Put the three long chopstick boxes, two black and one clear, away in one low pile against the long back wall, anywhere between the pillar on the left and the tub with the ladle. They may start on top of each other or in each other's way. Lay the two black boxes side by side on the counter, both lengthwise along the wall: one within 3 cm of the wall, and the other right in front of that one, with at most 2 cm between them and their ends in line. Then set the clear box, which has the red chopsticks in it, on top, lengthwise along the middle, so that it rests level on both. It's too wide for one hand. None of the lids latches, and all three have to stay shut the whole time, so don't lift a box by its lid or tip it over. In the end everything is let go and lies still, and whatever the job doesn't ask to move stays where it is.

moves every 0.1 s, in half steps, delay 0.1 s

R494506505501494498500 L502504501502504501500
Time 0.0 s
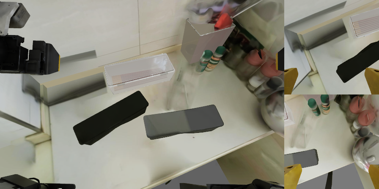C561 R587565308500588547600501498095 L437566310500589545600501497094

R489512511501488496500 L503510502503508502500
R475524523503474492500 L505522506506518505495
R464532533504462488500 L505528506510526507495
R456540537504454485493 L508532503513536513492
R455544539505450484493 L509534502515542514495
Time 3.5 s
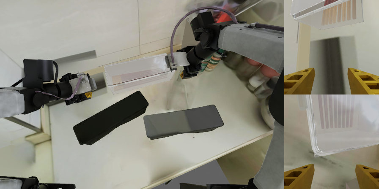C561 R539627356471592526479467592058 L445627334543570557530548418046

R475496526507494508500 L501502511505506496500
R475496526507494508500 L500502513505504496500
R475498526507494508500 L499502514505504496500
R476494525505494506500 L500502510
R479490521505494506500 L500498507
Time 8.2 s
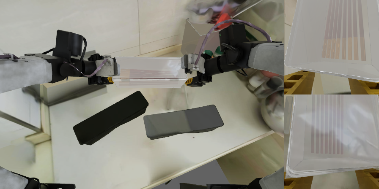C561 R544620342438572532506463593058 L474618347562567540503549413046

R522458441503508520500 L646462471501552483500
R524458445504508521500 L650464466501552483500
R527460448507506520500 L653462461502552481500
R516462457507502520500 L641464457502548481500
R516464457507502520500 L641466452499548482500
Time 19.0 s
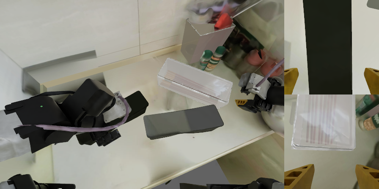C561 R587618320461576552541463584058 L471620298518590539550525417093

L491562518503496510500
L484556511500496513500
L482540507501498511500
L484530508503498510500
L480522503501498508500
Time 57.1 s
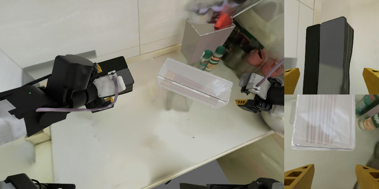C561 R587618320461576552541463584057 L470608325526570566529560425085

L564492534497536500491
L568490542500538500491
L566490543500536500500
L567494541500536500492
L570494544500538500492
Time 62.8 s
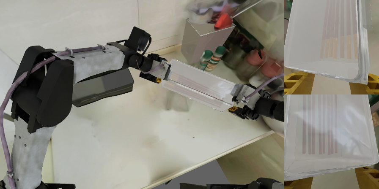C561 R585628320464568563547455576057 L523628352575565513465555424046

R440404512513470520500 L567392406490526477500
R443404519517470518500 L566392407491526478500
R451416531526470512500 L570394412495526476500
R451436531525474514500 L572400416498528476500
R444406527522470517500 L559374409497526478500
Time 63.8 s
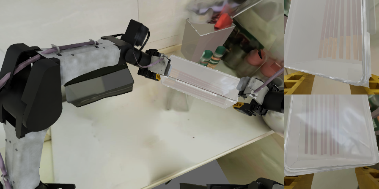C561 R583618318459571558545460580057 L520621349574566513468551420045

R445412529526472515500 L562378416503526477500
R449430527525474517500 L566390420504528475500
R428426531519466517500 L543394414500520477500
R410412542519456517500 L515384411500510477500
R417416542522460517500 L523382417503512477500
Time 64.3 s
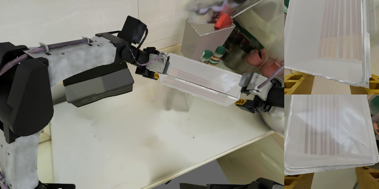C561 R580611320456570556539458582057 L516616347573567516472550418045

R432434533520468520500 L547388423504520475500
R428440528514468521500 L542396422503518477500
R404442537513458520500 L515408421501510478500
R383440547513452520500 L491404423504502478500
R374442549514450521500 L483400427507500478500
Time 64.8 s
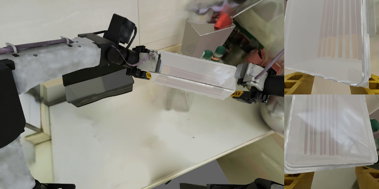C561 R574606326450569553529456585057 L506611345570567525482551416045

R396450534511458521500 L511408430504508478500
R393454531509458522500 L513414434504508478500
R382454533509456522500 L503418437506504479500
R365452538509450522500 L485420438506500479500
R361452537509450522500 L484416442507500478500
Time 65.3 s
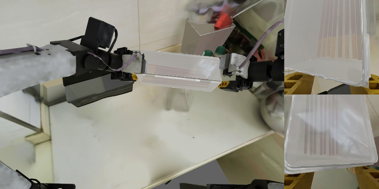C561 R561604333442568544515455588057 L492609341564567536495550414045

R359454536509450522500 L487418447510500477500
R356456530506450522500 L487424452509500479500
R381460517505458524500 L511426456509508479500
R377462512505460524500 L512428461510510480500
R367462512503460522500 L505432464510508480500
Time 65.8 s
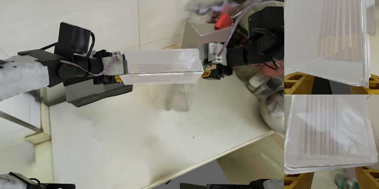C561 R548602341436568536502455589057 L478607339559567545508551414045

R349462516503456522500 L488434466510504480500
R374464504503462522500 L512432469512510481500
R373468501500462523500 L514432473513512480500
R365470502499460522500 L508434473513510480500
R346470507499456522500 L492436474512506481500
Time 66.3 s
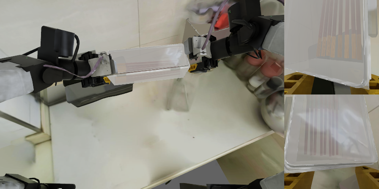C561 R537601347433568530493454588057 L467607338553568551517550415045

R367472496499460522500 L512434474512512481500
R368472492499460522500 L514436475513512483500
R359474490499458522500 L508438476513510483500
R341474494499454522500 L494440478513508483500
R360476486499460522500 L511440479513512483500
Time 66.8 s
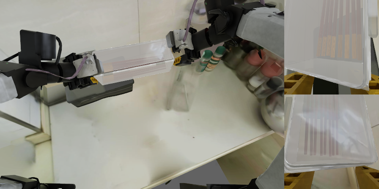C561 R521601354430568521482454587057 L454607338546567558528551419045

R361486481497460523500 L516450479513512483500
R355494479496458522500 L513460480513512483500
R364494474496460522500 L521460483515514484500
R381510464496466522500 L534474486515520484500
R394520457497470523500 L546484490516524482500
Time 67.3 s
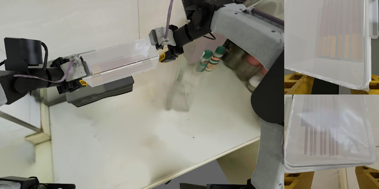C561 R511605359429568516475454586057 L445611337541568561535551421045

R400524453496470522500 L549488489515526484500
R408540442487472517500 L555496481509528485500
R433540456486480512500 L545496484504522488500
R453542469488486506500 L531498486500516493500
R478538483490492500500 L511498489498508499500
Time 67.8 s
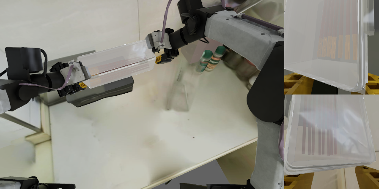C561 R508608361428567518476451584057 L443614337540565564535553423045

R500534500494498495500 L492498491499500504500
R498530499494498495500 L492496491
R502526501496498495500 L481492488497494513500
R505524504498498493500 L465490483492484524500
R503524502498498493500 L446472481492476534500
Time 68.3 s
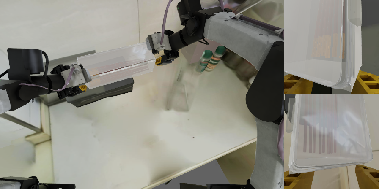C561 R509610360428568517475453585057 L442618333538572559534548419045

R500524503 L436448488498472542500
R498522506 L451420488505478536500
R498522503 L469394488512484527500
R496520505 L486382489518490519500
R498520503 L499386479519492512500
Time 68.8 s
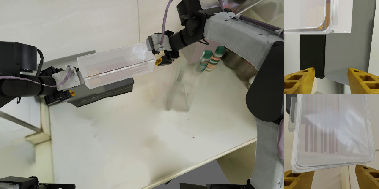C561 R509610360429568516475454585057 L434610326518582555534547419045

R496520505 L508398466515494509500
R496520505 L512408464514494505500
R496520505 L509416475516492502500
R498520503 L507428478516492502500
R496520505 L505440476513492503500
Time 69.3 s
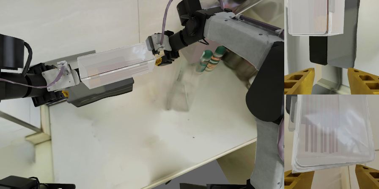C561 R509611360429569516475454585057 L436599318515582556532549419045

R496516505 L506446479512494501500
R496512505 L503448482513492500500
R496510505 L503450487514494501500
R496510505 L503450487514494501500
R496510505 L503454487512494501500
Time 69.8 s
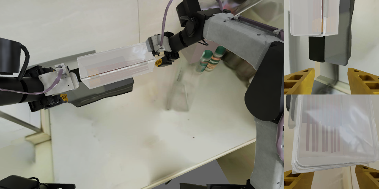C561 R509612360430569516474455585057 L438597314515581556532550419045

R498506506 L501456486512494501500
R499502504 L501456488513494500500
L499456494513494500500
L497460498512494501500
L497464500510494500500
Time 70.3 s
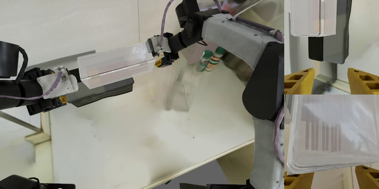C561 R509613360430570515473455585057 L439595312515581557532550420045

L499462502512494501500
L499462502512494501500
L499462502512494501500
L496462502510494500500
L496462502511496499500
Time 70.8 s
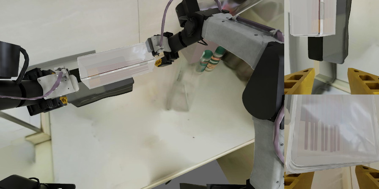C561 R509612361430570516473454585057 L439595311514581556532550420045

L498464503511496499500
L496464502512496501500
L499464502512496501500
L498464503512496501500
L496464502512496501500
R492500497 L496464502512496501500
R485498493499500502500 L496464502512496501500
R477498490 L496464502512496501500
R467498487500498503500 L496464502512496501500
R455498480 L496470502510496500500
R447500474 L497480500506496499500
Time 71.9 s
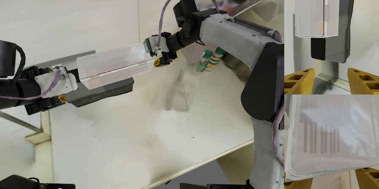C561 R507612360430569516473453584057 L439593312514580559533553421045

R442502468493500502500 L500492500
R441504465492500501500
R444504465492502501500
R449504471493502502500
R464506475493502502500
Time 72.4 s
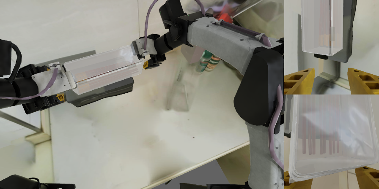C561 R495611357429569516472452583057 L438591312513579560534554423045

R470506477493502502500
R474508478494502501500
R474510478493502500500
R475510476493502500500
R477510480493502500500
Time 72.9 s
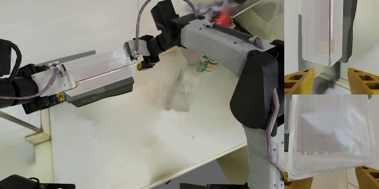C561 R490611355429569516472452583057 L439591312513579561534554423045

R479508481494502501500
R478508483
R476508482
R482508484
R488510486
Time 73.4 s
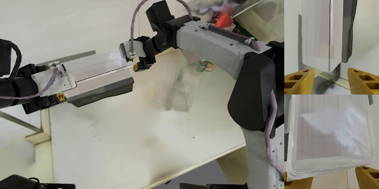C561 R487611354429569516472452584057 L439591312513579561534554423045

R493510487
R494510488
R494510488
R494510488
R494510488
R494510488
R494510488
R494510488
R494510488
R495510486
R496508489
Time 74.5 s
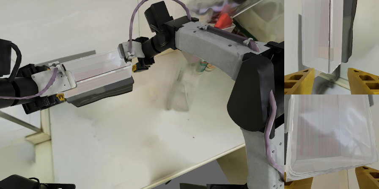C561 R486611353429569516473453584057 L439591312513579561534554423045

R497506490
R499504492
R499504492
R499504492
R499504492
R499504492
R498500493
R498496496
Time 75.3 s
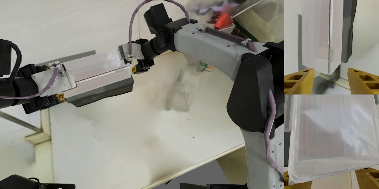C561 R486613352430569515473454585057 L439591312513579560534554423045

R498494499
R498494499
R498494499
R498494499
R498494499
R498494499
R498494499
R498494499
R513492503 L500500493
R527492508 L501498488
R554484509 L505494471501500498515
R576476506 L506488456503498500515
R589458490504498501515 L506484449504498498522
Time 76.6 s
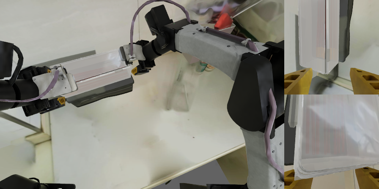C561 R490615351430571511472459587057 L440590308514579559532553422059

R581432474510498503515 L504488452503496500515
R564416456512496504508 L501494456501494498507
R557416448511496506513 L500496460501494498512
R558432451509498505513 L500496464501492498512
R557446458506498502506 L498498470501492498506
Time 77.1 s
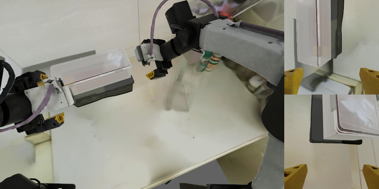C561 R503605343429569512473457586084 L442587298515579560531554422085

R546458470507498500500 L496500479501492498500
R538462476507498500509 L495500484503494500507
R535466477507500500509 L495500486500494500507
R533466480506500502500 L495502486
R532468484506500502500 L496500489
